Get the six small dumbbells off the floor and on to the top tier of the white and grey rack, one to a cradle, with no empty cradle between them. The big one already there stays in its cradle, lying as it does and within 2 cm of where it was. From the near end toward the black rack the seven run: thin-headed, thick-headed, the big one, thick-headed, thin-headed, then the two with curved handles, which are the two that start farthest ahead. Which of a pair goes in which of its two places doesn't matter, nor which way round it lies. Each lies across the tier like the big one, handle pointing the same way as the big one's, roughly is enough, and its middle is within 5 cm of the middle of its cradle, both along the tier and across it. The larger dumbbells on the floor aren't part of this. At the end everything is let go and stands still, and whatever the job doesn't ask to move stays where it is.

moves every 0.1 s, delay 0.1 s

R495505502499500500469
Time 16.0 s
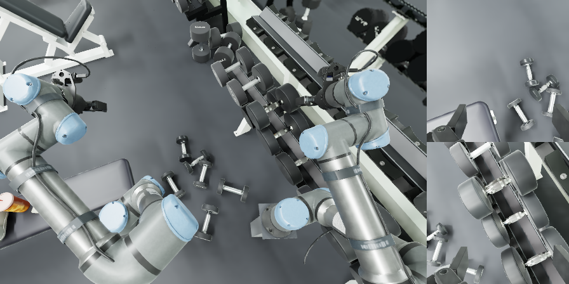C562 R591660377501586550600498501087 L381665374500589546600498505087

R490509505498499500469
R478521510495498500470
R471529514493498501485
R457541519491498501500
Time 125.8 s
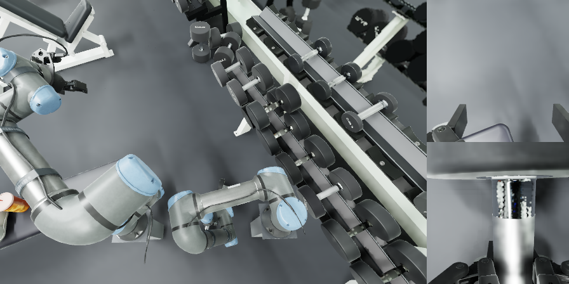C562 R489887295503600501596498471032 L356665398500589546600498505087

R489498496
R493506497
R495511498
R497513499
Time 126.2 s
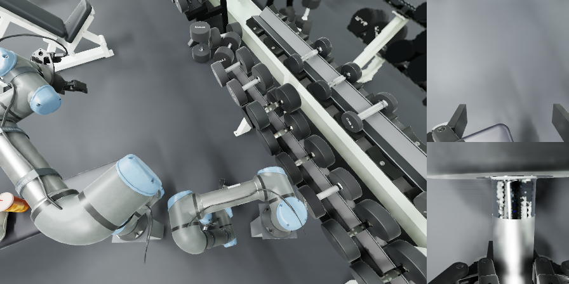C562 R487888294502600501596499471032 L356665398500589546600498505087

R499510499
R492510497
R493508497
R488510496
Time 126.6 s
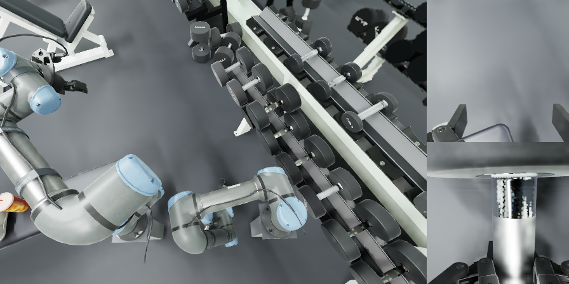C562 R490888295503600501596497471032 L356665398500589546600498505087

R486508495
R481508494499500504490
R478509493499500504490
R479505493499500504524
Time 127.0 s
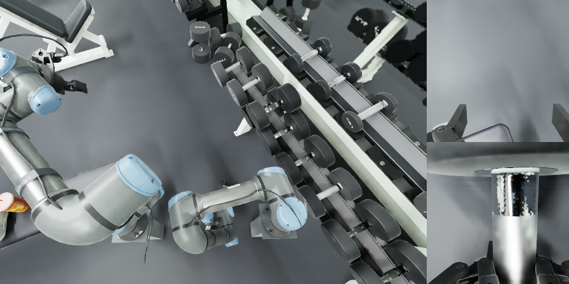C562 R493889296506600502596495471032 L356665398500589546600498505087

R500500500500500500524
R500500500500500500524
R499497499500500501513
R495493498
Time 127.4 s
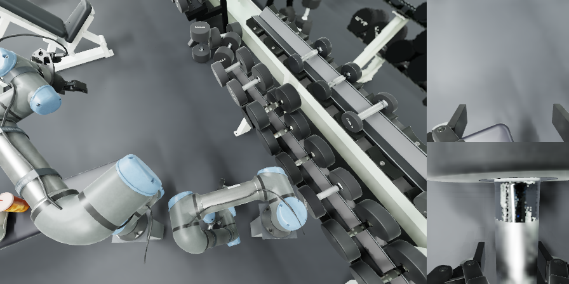C562 R495889297507600502596494471055 L356665398500589546600498505087

R501492500
R497495499
R498499499
hold
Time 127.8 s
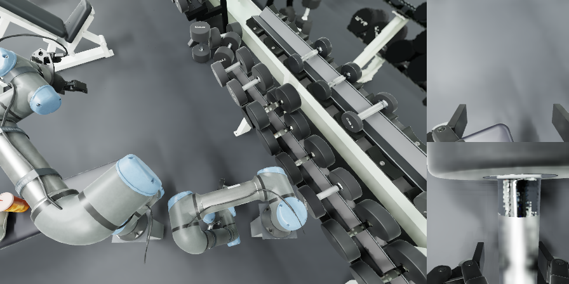C562 R495887297506600502596495471056 L356665398500589546600498505087

hold
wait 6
R501497500499500501500
R502495500499500503500
R504490499498499505500
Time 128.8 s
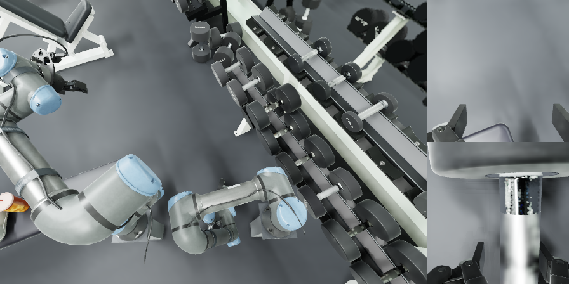C562 R495886296505600502596495471056 L356665398500589546600498505087

R505487499498499505500
R505493500499499503500
R503500500
R501504501
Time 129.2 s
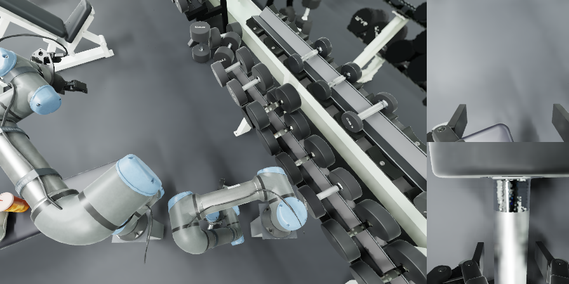C562 R496883296500600500596500472056 L356665398500589546600498505087

R502503501
R502503501
R501503501
R500500500
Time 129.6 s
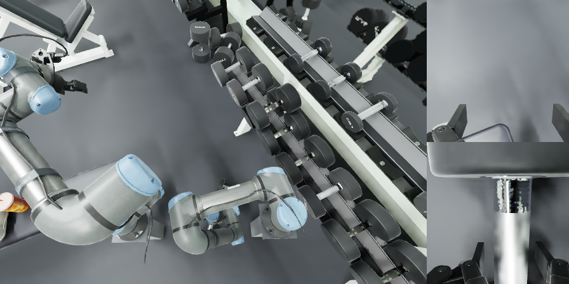C562 R496883296500600500596500472056 L356665398500589546600498505087

R500500500
hold
hold
hold
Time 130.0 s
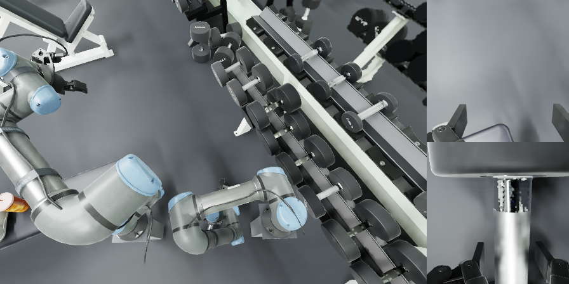C562 R496883296500600500596500472056 L356665398500589546600498505087

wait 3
R501500500500500500483
R502500500500500500483
R502500500500500500485
R502500500
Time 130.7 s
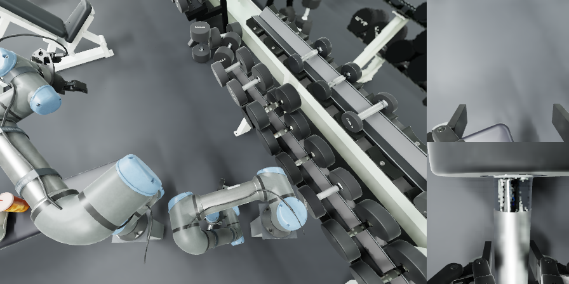C562 R496883296500600500596500472039 L356665398500589546600498505087

hold
hold
hold
R501500500500500500490
R500500500500500500490
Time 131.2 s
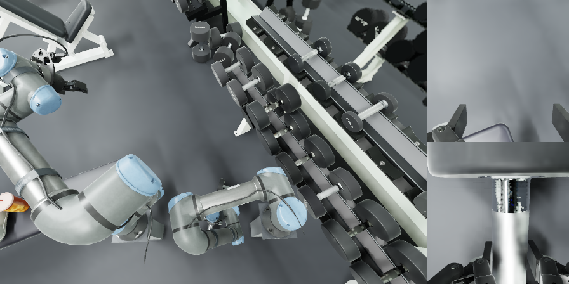C562 R496883296500600500596500472039 L356665398500589546600498505087

R500500500500500500490
R501501500500500500495
R501501500500500500495
R501501500500500500495
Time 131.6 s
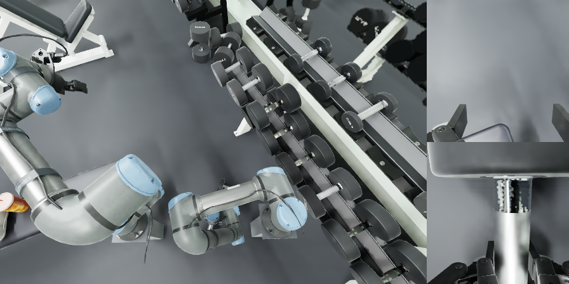C562 R496883296499600500596501472034 L356665398500589546600498505087

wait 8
R501498500
R501494500
R501487500
R499481499
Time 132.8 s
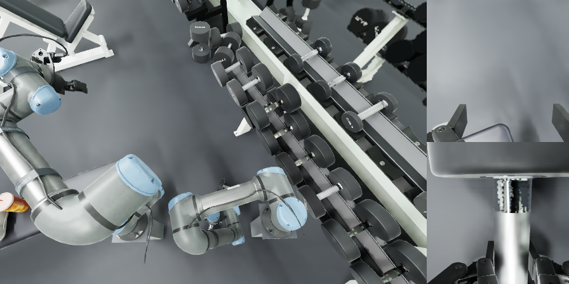C562 R497883296500600500596500472034 L356665398500589546600498505087

R500500500
R500500500
R499499499
R499497499
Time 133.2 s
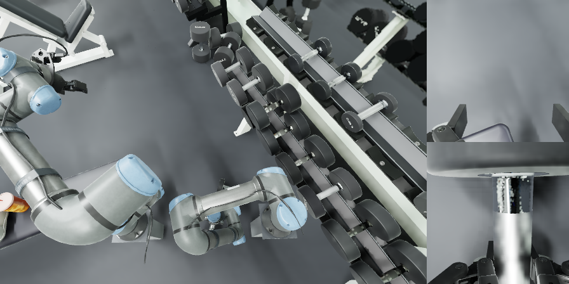C562 R499885297501600501596499472033 L356665398500589546600498505087

R498490500
R497490499
R496493498
R495498498
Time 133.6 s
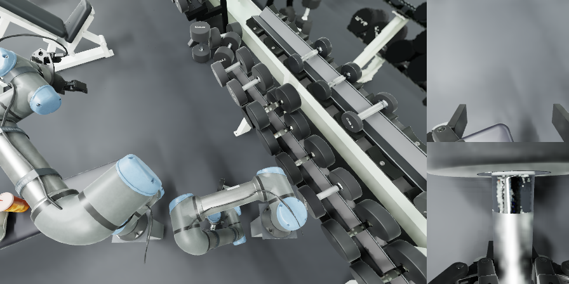C562 R500886297502600502596498472033 L356665398500589546600498505087

R495493497
R492496496498500503490
R490489495498500504490
R488494494498500504490
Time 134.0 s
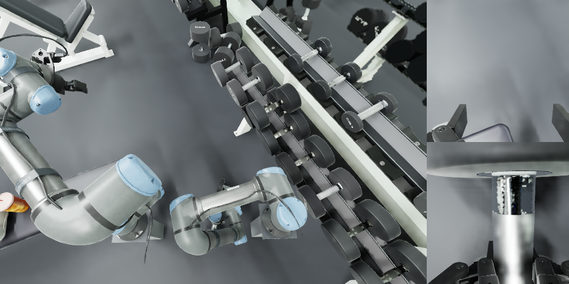C562 R503887298504600502596497472032 L356665398500589546600498505087

R487497494498500504490
R486495493498500504490
R486495493498500505490
R485494493498500504490
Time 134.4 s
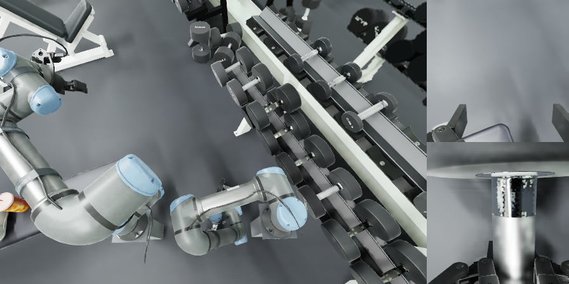C562 R503888297503600502596497472032 L356665398500589546600498505087

R491496496499500503490
R489494496498500503490
R488494495498500503490
R487492495498500504490
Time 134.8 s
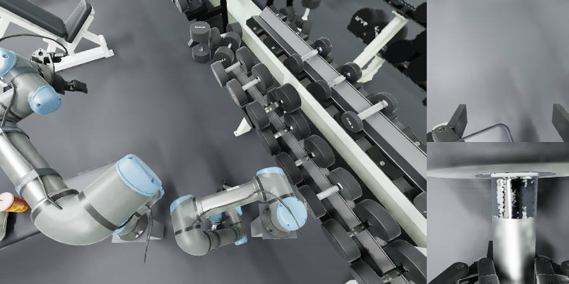C562 R503889297503600502596497472032 L356665398500589546600498505087

R488493495498500504524
R500500500500500500524
R500500500500500500524
R497491499500500501514
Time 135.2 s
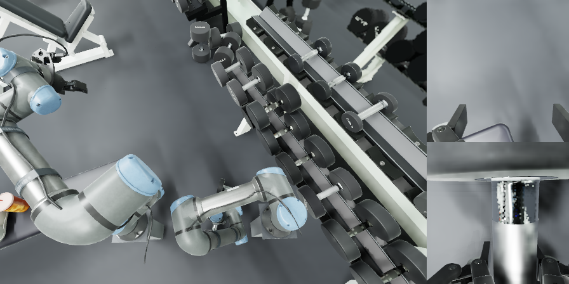C562 R504889298504600502596497472048 L356665398500589546600498505087

R496491498
R497495499
R497499499
R498500500
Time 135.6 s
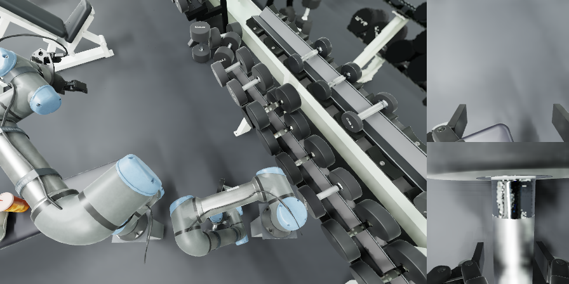C562 R504887297503600502596497472056 L356665398500589546600498505087

R498500500
R498499500
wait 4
R499498500
R499496499499500501500
R497494500498499501484
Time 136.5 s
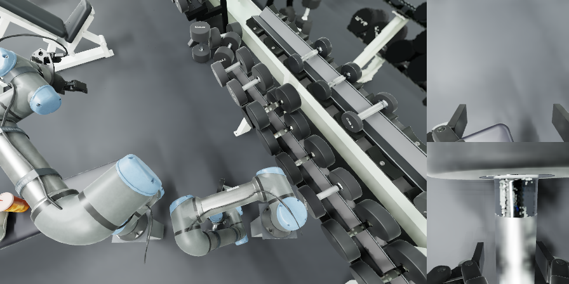C562 R503887297503600502596498472056 L356665398500589546600498505087

R497494500498499502484
R495494501499499502485
R493494501
R490496502
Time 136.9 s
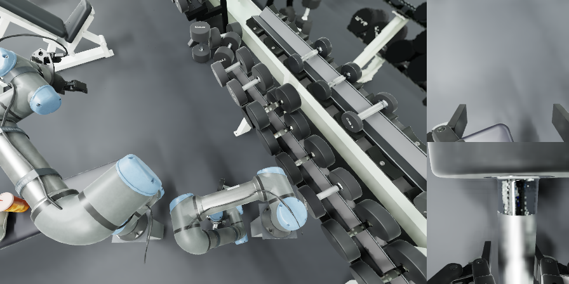C562 R502885297501600500596499473041 L356665398500589546600498505087

R488497502
R489500503
R489500503
R488500503
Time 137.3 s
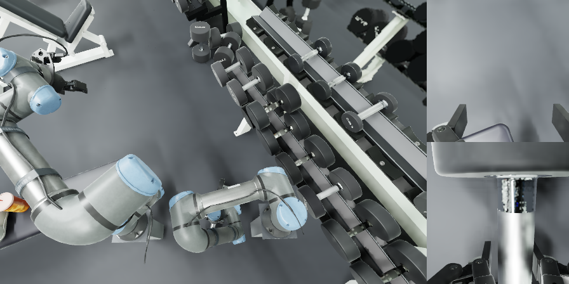C562 R499884298501600500596499473041 L356665398500589546600498505087

R500500500
R500500500
R508499498
R504500499
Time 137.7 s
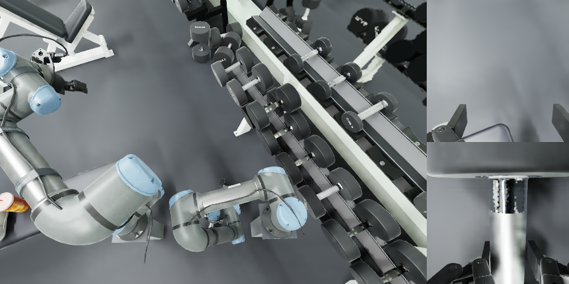C562 R498884298500600501596500473041 L356665398500589546600498505087

R502501500
R502501500
R502501500
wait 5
R501501500
R500502500
R500503500
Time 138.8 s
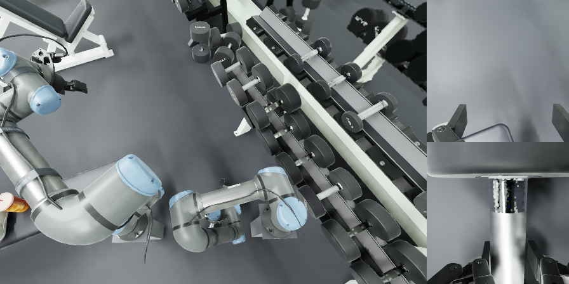C562 R498884298500600501596500473041 L356665398500589546600498505087

R499503500
hold
hold
hold
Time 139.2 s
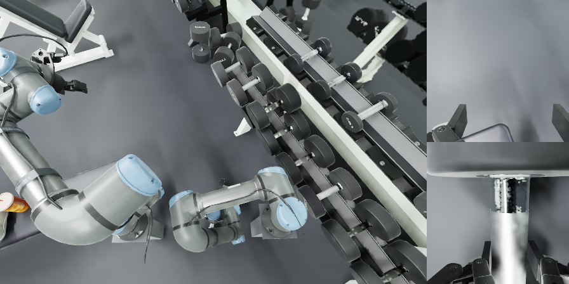C562 R498884298500600501596500473041 L356665398500589546600498505087

hold
R500500501500500500488
R500500501500500500488
R500500500500500500490
hold
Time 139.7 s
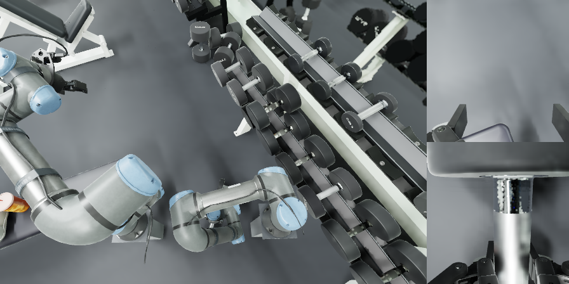C562 R498884298500600501596500473033 L356665398500589546600498505087

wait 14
R501499500
R500498500
hold
hold
hold
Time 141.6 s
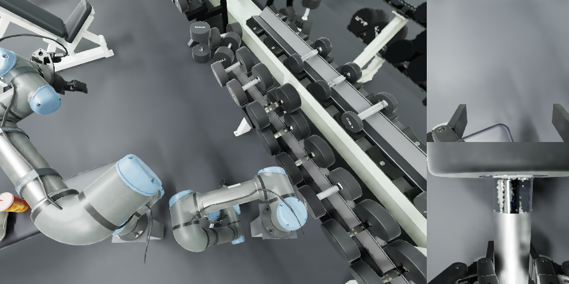C562 R498884298500600501596500473033 L356665398500589546600498505087

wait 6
R500498499
R500498499
R500498499
R499498500
R499498500
R499498499
R499498499
R499498499
R499498500
R499498499
R498498499
R498498499
R498498499
R498498499
R498498499
R498498499
R498498499
R498498499
R498498499
R498497499
R497497499
R497497499
R496496499
R495496499
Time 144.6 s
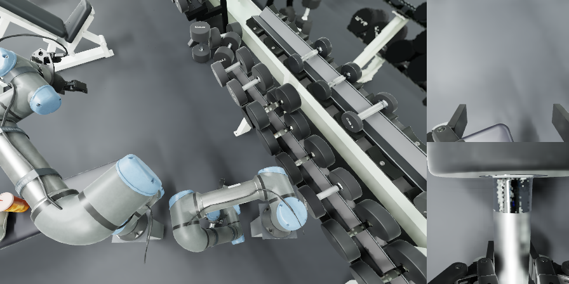C562 R498884298501600501596499473033 L356665398500589546600498505087

R495495499
R495495499
R496494499
R496494499
R496494499
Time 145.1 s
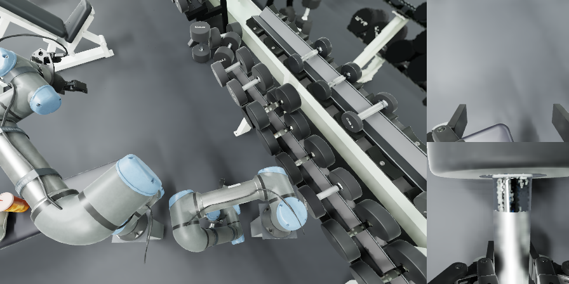C562 R498883299502600501596499473033 L356665398500589546600498505087

R495494499
R495494499
R495494499
R495493498
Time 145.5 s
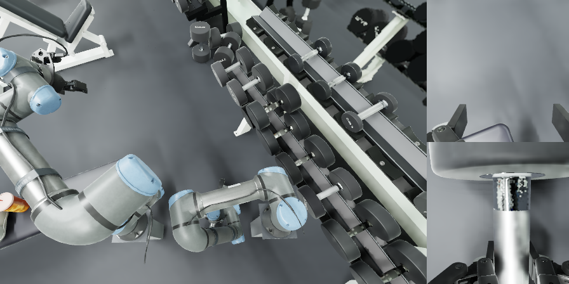C562 R498882299502600501596499473033 L356665398500589546600498505087

R495493499
R495492498
R494492498
R496491499
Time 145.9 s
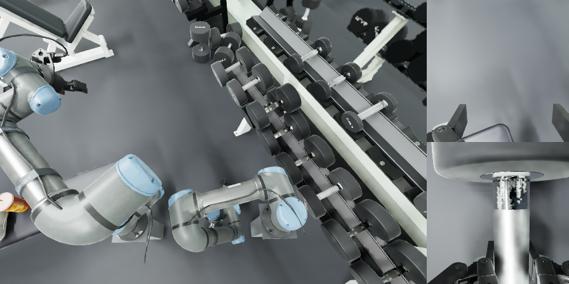C562 R498881299502600501596499473033 L356665398500589546600498505087

R495490499
R495489499
R495488499
R494487499
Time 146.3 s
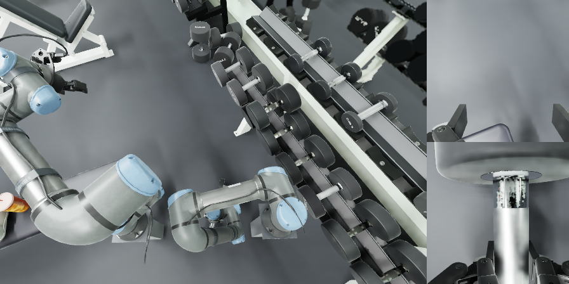C562 R498879298502600501596499473033 L356665398500589546600498505087

R495484499
R495483499
R496480499
R496479499
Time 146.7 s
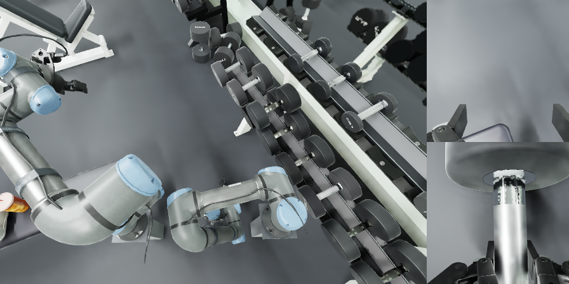C562 R498874299502600501596499473033 L356665398500589546600498505087

R496476499
R500500500500500500490
R500500500
R500490500
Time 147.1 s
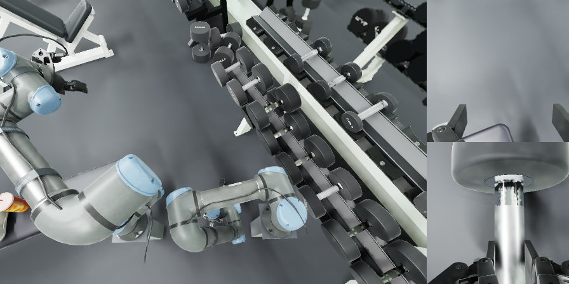C562 R498871298502600500596499473031 L356665398500589546600498505087

R495500498
R498494500501500500506
R499504499500500500506
R500500500500500500506
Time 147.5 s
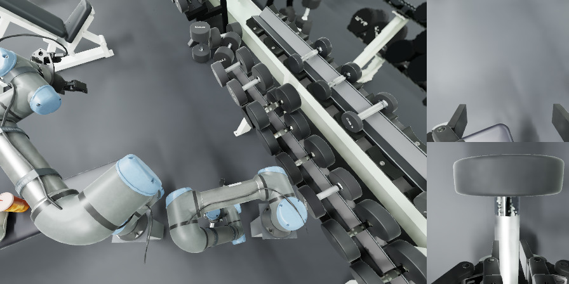C562 R498870298502600501596499473026 L356665398500589546600498505087

hold
hold
hold
hold
R499499498500500501527
